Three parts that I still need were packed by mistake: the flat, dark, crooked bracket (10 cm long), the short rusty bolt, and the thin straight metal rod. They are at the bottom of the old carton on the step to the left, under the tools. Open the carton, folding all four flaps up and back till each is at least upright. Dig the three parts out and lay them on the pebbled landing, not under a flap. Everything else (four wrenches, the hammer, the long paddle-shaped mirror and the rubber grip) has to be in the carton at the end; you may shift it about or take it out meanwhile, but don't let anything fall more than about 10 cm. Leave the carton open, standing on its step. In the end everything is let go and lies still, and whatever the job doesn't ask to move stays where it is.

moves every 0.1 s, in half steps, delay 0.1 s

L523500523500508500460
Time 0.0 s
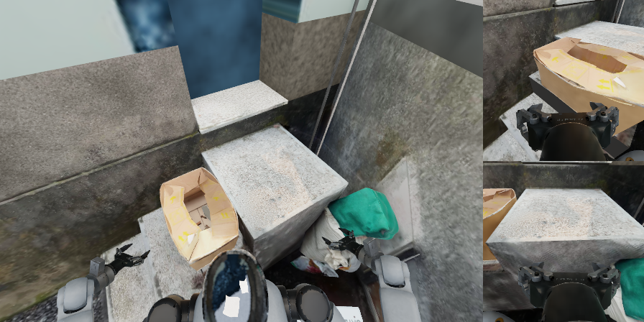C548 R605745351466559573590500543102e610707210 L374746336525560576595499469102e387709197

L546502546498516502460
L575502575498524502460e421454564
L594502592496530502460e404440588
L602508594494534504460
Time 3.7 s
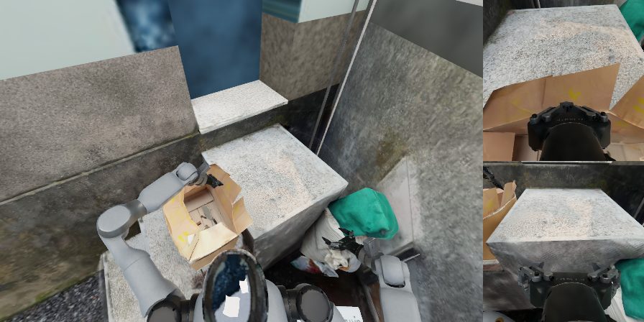C548 R605745351466559573590500543102e610707210 L467745423547582533552505414000e384665324

L395510487487518557500
L397514485484516555500
L401514482484516555500
L403526484484518555500e605450523
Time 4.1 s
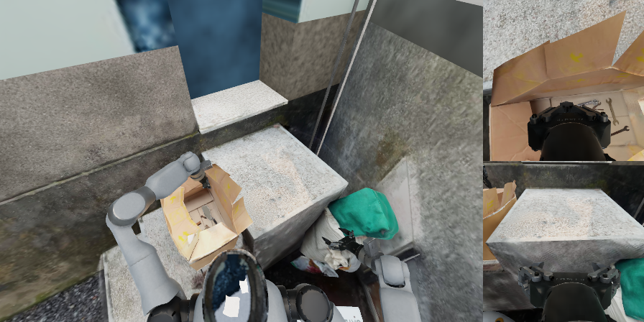C548 R605745351466559573590500543102e610707210 L446748419514597518535512407000e400649328

L405536482482518555500e607466527
L399558482483518557500
L403578484482518555500
L407598478480520553500
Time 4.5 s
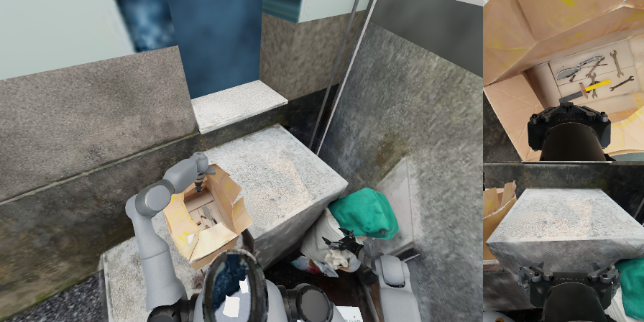C548 R605745351466559573590500543102e610707210 L427757415476597507517511402000e419645334

L409600480482520553500
L413590482484516547500
L419578482486514541500
L427538489493506524500
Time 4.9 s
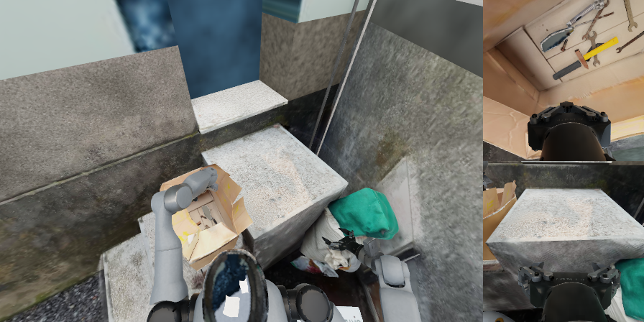C548 R605745351466559573590500543102e610707210 L408775412444583501502502400000e431655343

L441508489496502508500e464512502
L462448498e455470482
L488414495
L488390499
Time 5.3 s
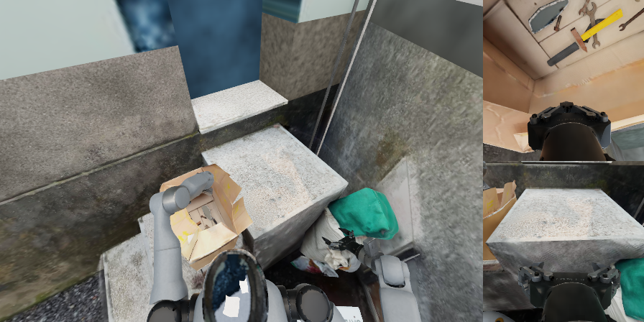C548 R605745351466559573590500543102e610707210 L398772410439579500500499400000e428656343

L472392495
L448402490
L433412487
L413432480e442462459
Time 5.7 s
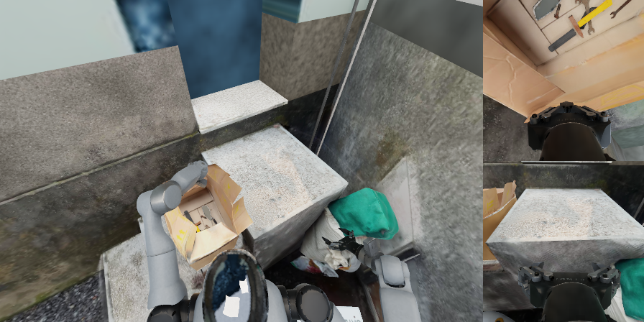C548 R605745351466559573590500543102e610707210 L391751409439579500499499400000e424644335

L403446478e436472459
L397476477
L395494477
L415508480
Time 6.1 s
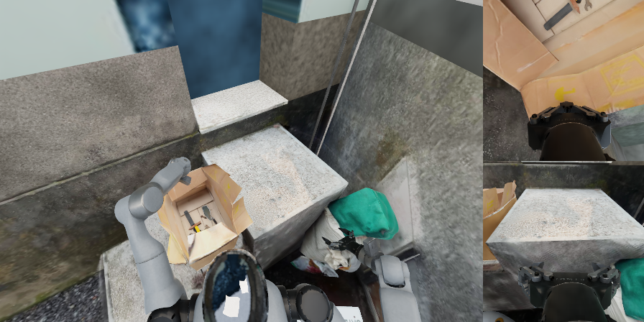C548 R605745351466559573590500543102e610707210 L372742405439579500499500400000e413638328

L437512485
L472508493
L488504495
L502500500
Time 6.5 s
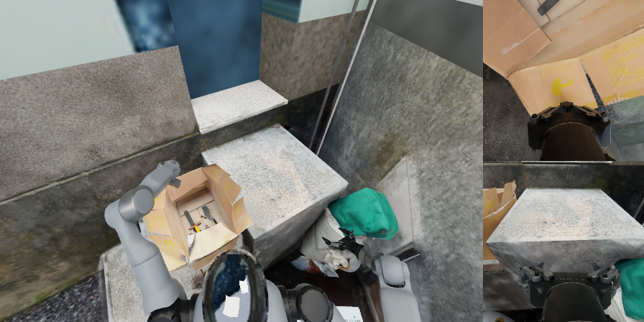C548 R605745351466559573590500543102e610707210 L361744402439579500500500400000e407639325

hold
hold
L530504505502514504500
L558508509502528506500
L600518506502544506500
